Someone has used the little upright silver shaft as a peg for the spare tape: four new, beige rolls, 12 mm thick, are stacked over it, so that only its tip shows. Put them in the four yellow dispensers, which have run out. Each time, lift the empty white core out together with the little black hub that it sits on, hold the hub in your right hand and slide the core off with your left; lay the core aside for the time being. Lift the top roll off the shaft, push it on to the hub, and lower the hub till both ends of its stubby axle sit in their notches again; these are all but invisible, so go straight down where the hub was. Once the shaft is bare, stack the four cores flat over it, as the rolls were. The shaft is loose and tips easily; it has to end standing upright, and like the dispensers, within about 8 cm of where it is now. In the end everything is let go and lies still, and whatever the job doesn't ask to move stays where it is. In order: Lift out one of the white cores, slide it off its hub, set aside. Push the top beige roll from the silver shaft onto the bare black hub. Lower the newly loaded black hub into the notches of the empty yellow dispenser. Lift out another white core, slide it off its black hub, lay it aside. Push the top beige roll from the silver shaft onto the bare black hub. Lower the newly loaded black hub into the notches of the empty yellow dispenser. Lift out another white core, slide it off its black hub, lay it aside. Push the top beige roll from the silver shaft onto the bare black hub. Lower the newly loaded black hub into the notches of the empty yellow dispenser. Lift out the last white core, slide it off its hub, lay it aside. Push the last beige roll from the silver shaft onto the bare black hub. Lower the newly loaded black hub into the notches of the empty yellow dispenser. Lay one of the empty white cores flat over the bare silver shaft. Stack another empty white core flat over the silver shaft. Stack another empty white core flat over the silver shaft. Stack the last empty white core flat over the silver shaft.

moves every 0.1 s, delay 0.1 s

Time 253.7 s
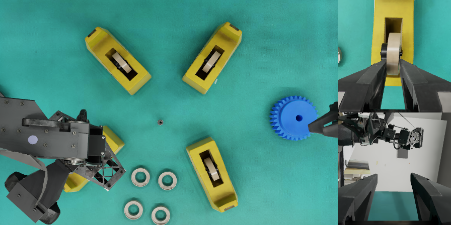C588 R560623249404486476515401498037 L461659233482596481424499565012

R498505502 L492512497500499503490
R498505503 L492513498500499504490
R498503503 L492510497500499503490
R498504502 L493511497500499503490
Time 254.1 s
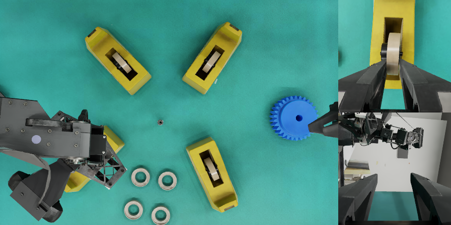C588 R560623249404486476515401498037 L461662233482597481423498564012

R498504503 L492512497500499503490
R498504503 L492511497499499504490
R498504503 L492510497499499504490
R498504503 L492511497500499503490
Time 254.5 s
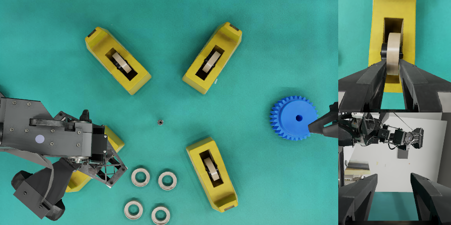C588 R560623249404486476515401498037 L461664233482596481423498563012

R498504503 L493509498
R498504503 L500500500500500500490
R498504503 L500500500
R498504503
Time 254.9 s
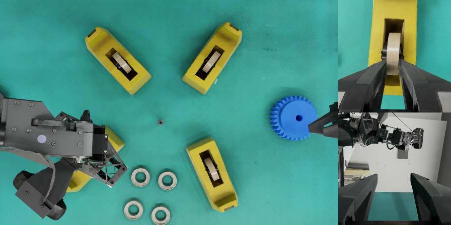C588 R560623249404486476515401498037 L461665233482597481422498563012

R498504503 L498501499
R498504503 L500489500
R498504503 L500479499500500500490
R498504503 L500462499
R498504503 L500449499
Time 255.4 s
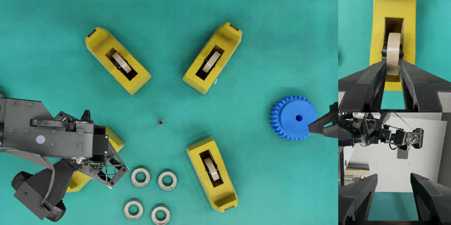C588 R560623249404486476515401498037 L461657233482597481423498563012

R498504502 L496470500499502501490
R498505503 L492495500498506502490
R498504504 L493513500498505502490
R498504503 L493519499499502503490
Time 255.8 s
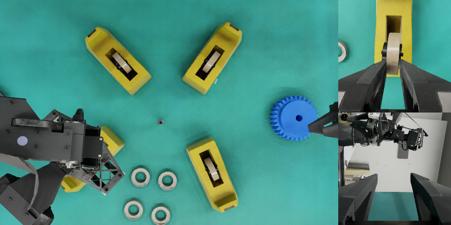C588 R560623249404486476515401498037 L461653233482596481426499567012

R498504503 L494515498
R498504502 L494510498499500503490
R498503503 L494506498
R498504503 L494506498
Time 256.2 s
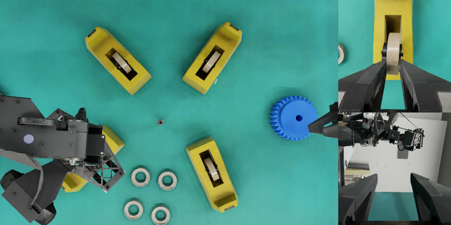C588 R560624249404486476515401498037 L461656233482596481426500567012

R498504503 L494504498
R498504502 L493504498
R498504503 L493505498500500503490
R498504503 L493505498500500503490
R498504502 L493504498
R498504503 L493505498499500503490
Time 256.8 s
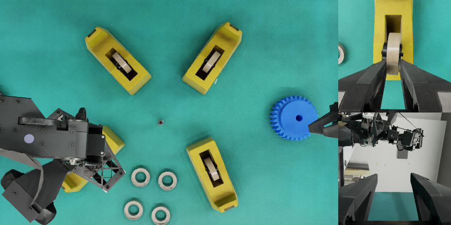C588 R560623249404486476515401498037 L461656233482597481426500567012

R498504503 L493504498
R498505503 L494504498
R498504502 L493504498499500503490
R498504502 L493503498500500503490
R498504503 L494503499
R498505503 L493504498500500503490
R498504503 L494504498
R498503502 L494503498
R498504503 L493504498499500503490
R498505502 L493504499500500503490
R498504503 L494504498
R498504503 L494503498
R498505502 L494504498499500503490
R498504503 L493504498499500503490
R497504504 L494504499
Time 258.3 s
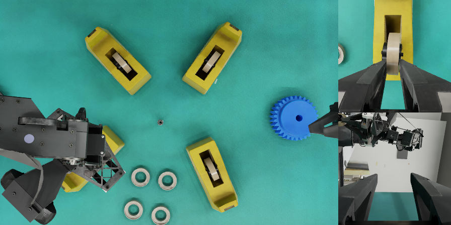C588 R560623249404486476515401498037 L461656233482596481426500568012

R498505503 L494504498
R498505503 L494503498
R498505503 L493506498499499503490
R498504503 L491510498499499503490
R498505503 L491512498499498503490
R498504503 L492511498499499503490
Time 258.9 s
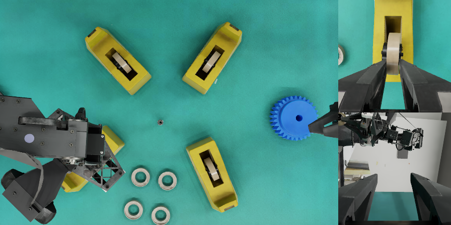C588 R560623249404486476515401498037 L461657233482596480426500567012

R498505503 L492511498500499503490
R498504503 L493512498500499503490
R498505502 L494510498
R498504503 L493512498499499503490
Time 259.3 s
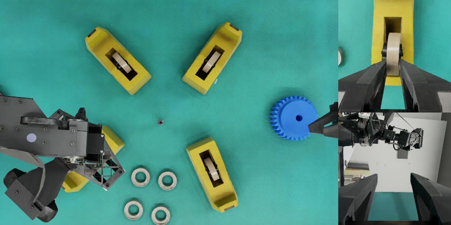C588 R560623249404486476515401498037 L461660233483596480425500567012

R498504503 L492512498499499503490
R498504503 L492511499500499504490
R498504503 L493511498500499503490
R498505502 L492513499500499504490
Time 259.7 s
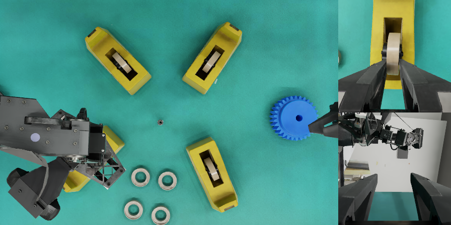C588 R560623249404486476515401498037 L461662233483596480425500566012

R498504502 L493511499500499503490
R498504502 L492511498500499503490
R498504503 L492511498500499503490
R498504504 L492512498499499504490
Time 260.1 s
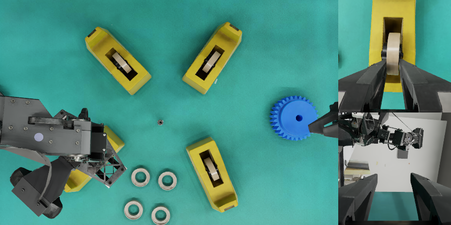C588 R560623249404486476515401498037 L461664233483597480424500565012

R498504503 L492512497499499504490
R498504502 L500500500500500500490
R498504503 L500500500
R498504503
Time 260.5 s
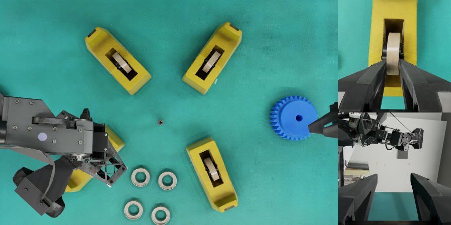C588 R560623249404486476515401498037 L461666233483596480424500565012

R498504503
R498504503 L497499499
R498505503 L495500498499500501490
R498504503 L495502498
R498504503 L495505499499499502490
R498504503 L495508499
R498504503 L494509500
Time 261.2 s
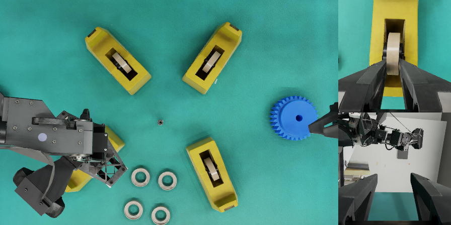C588 R560623249404486476515401498037 L461666232483596479424501565012

R498505503 L494511500
R498504503 L493512500500499503490
R497504503 L493512500500499503490
R498504503 L494512501500498502490
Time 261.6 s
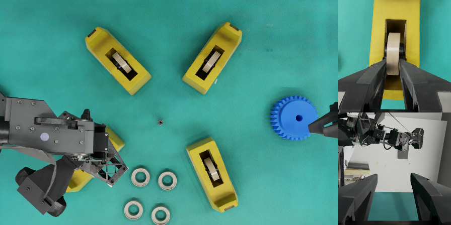C588 R560623249404486476515401498037 L461668232484596479424501565012

R498505503 L493513501500498503490
R498505503 L500500500500500500490
R498504503
R498505502 L499500500
